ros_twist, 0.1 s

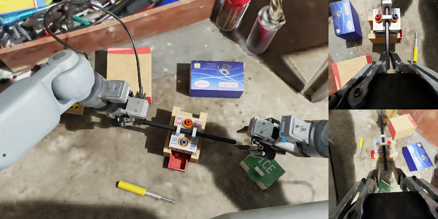R 274 -137 187, 22 52 -83, 93 -38 1, 36. L 359 91 144, -16 -43 -89, -94 34 0, 12. Camera 110 67 1177, 26 -3 -97, -13 -99 0

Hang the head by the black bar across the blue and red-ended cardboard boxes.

right_twist: {linear: {x: 0.007, y: -0.023, z: -0.001}, angular: {x: -0.14, y: 0.04, z: 0.09}}
right_gripper: {position: 0.036}
left_twist: {linear: {x: -0.015, y: -0.028, z: 0.002}, angular: {x: 0.00, y: 0.00, z: 0.00}}
left_gripper: {position: 0.000}
